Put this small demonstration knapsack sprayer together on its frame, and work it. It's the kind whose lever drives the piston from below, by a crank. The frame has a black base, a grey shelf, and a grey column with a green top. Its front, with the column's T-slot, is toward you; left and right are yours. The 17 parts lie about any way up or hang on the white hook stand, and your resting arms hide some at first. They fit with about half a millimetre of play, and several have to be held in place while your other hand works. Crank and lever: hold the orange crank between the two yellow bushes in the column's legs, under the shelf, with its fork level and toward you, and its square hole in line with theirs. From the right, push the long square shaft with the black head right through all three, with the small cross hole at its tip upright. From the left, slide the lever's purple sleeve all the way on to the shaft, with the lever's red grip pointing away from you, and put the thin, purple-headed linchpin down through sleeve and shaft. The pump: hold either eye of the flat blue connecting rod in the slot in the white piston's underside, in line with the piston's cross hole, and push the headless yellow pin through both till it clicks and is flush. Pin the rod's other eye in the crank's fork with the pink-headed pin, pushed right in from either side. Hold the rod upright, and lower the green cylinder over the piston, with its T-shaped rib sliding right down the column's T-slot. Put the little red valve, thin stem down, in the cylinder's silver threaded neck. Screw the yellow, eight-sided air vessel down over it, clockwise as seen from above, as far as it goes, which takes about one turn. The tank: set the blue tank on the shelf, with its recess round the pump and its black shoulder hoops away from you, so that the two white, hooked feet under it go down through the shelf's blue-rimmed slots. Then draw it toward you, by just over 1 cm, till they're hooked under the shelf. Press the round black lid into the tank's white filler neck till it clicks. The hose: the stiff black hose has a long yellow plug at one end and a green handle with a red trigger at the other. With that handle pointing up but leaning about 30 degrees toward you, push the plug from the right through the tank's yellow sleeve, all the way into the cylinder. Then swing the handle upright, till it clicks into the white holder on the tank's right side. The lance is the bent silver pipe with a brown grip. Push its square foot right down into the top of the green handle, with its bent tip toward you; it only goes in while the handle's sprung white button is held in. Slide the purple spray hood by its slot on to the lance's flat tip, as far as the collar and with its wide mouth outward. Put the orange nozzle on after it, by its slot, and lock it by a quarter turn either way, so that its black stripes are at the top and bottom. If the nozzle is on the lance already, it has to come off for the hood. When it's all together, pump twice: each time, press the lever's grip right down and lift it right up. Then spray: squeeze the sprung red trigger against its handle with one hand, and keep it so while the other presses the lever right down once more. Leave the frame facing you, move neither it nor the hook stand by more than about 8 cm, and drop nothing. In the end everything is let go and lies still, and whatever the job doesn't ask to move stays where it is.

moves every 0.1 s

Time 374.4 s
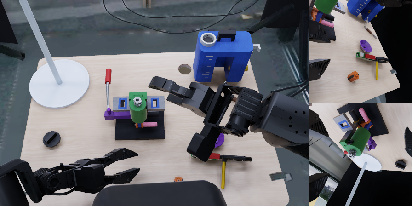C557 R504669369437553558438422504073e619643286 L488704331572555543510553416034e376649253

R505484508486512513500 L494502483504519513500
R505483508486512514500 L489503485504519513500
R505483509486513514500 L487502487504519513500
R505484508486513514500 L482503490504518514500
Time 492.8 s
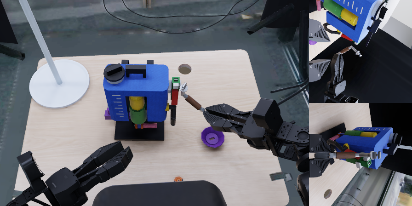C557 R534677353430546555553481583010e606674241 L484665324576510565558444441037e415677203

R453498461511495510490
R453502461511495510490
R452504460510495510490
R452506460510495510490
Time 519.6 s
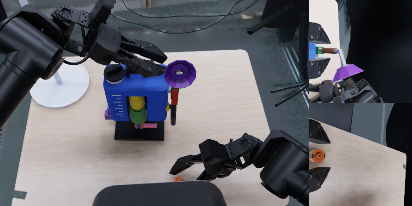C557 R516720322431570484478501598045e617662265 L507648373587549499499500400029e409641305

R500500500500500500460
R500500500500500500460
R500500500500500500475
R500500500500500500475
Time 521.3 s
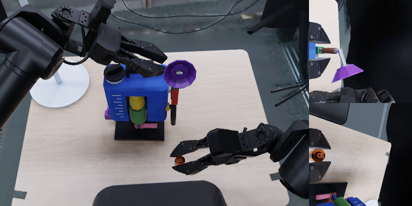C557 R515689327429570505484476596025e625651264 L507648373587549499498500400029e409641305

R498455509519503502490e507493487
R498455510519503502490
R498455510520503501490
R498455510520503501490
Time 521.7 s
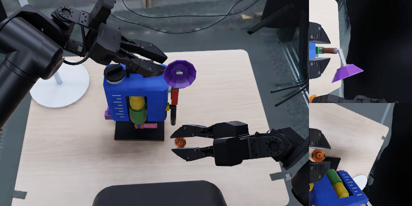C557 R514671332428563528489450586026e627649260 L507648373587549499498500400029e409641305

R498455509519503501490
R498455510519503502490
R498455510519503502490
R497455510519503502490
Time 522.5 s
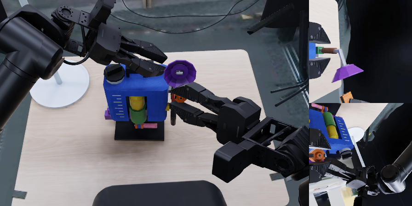C557 R512639343429536561500414551025e628646261 L507648373587549499498500400029e409641305

R499487523509501500490e499496512
R499498512503500500490
R499501507
R499501507501500500490
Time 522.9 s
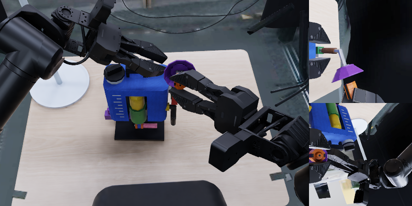C557 R512636350430531564501410544026e628645265 L507648373587549499498500400029e409641305

R500500508
R500500507502500500490
R500500505
hold
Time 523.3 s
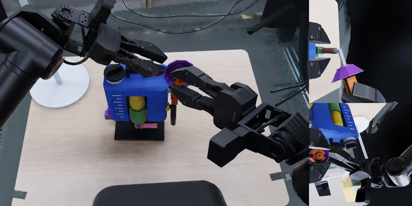C557 R512636352430530565501409543026e627645266 L507648373587549499498500400029e409641305

hold
hold
hold
R502502499501499500490
R503504499502498501490
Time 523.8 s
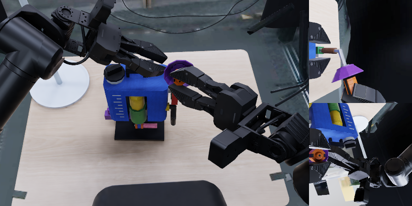C557 R512636352429528564501409541025e628645265 L507648373587549499498500400029e409641305

R504506503
R503505505
R501503506
R500503506
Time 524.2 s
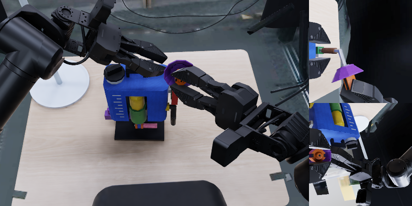C557 R513638353429528564501409541026e628645264 L507648373587549499498500400029e409641305

R500502504
R501502504
R500503506
R500503506
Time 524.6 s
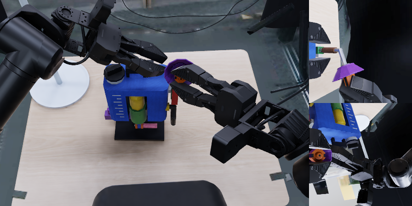C557 R513638356428528564501409540025e628645265 L507648373587549499498500400029e409641305

R501503503
hold
hold
hold
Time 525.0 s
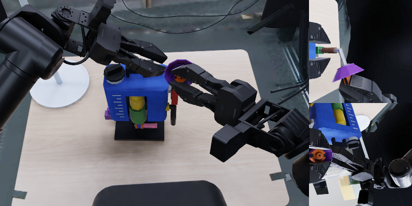C557 R513638356428528564501409540026e627645265 L507648373587549499498500400029e409641305

hold
R500500501499503507490
R500499502499506514490
R500500500499507517490
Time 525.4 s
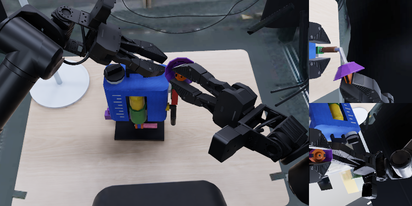C557 R513638357429521567511409540026e626649263 L507648373587549499498500400029e409641305

R500501499499507517490
R500501499499507517490
R499501499499507517490
R499501499499507517490
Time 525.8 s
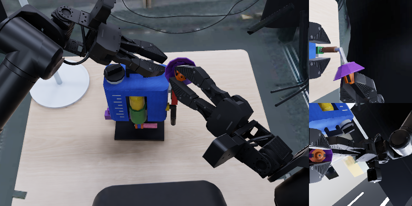C557 R513637357433504574537415538026e620660256 L507648373587549499498500400029e409641305

R499500499499507517490
R500500499499507517490e474529481
R500500499500507517490e472528481
R500500500500507517490
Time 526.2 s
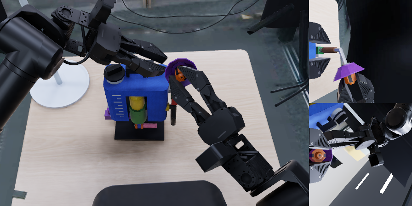C557 R514636357444487582563429532026e610672248 L507648373587549499498500400029e409641305

R500501500499507517490
R500500500499507517490
R500500500499507517490
R500500500500507518490
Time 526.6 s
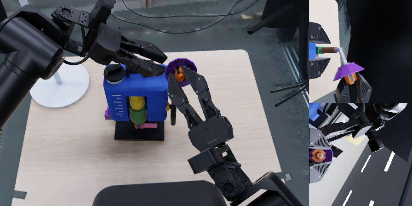C557 R514636357456477586579444525026e600679243 L507648373587549499498500400029e409641305

R500500499500507518490
R500500500499507517490
R500500500499507517490
R500500500500507517490
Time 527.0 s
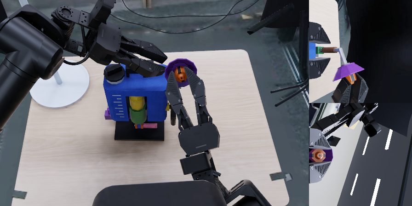C557 R515636357474467591594469515026e586685239 L507648373587549499498500400029e409641305

R500500500500507517490
R501499500500507517490
R501499500500507517490
R501500501500507517490e480506511
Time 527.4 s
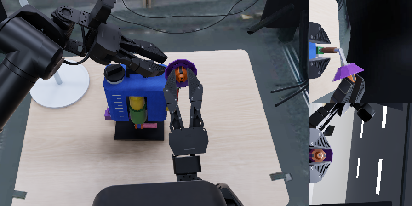C557 R516636357490463592599489506026e574688237 L507648373587549499498500400029e409641305

R500500501500507517490e484505517
R498499501500503509490
R498499501
hold
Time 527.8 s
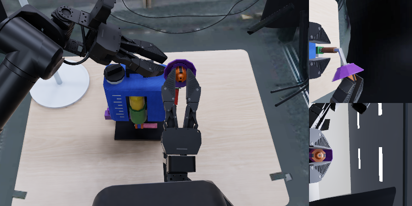C557 R516635357501463593600504500026e571689241 L507648373587549499498500400029e409641305

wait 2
R500500500500500500514
R500500500500500500514
R500500500500500500513
R500499500500500500506
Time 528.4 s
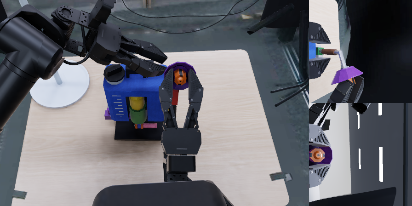C557 R516636358501463593600504501037e571689241 L507648373587549499498500400029e409641305

hold
hold
R501498499
R500498499
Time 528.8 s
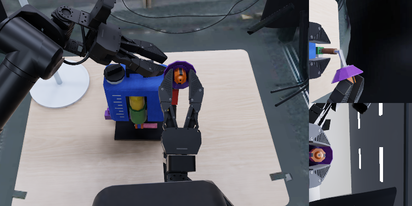C557 R516636358501463593600504501038e571689241 L507648373587549499498500400029e409641305

R500501485 L481498499509500504511
R500504471 L461496497518499508511
R501513471498494498523e537490484 L451495495522499510508
R504520478497488497523e552484487 L454496493522499510500
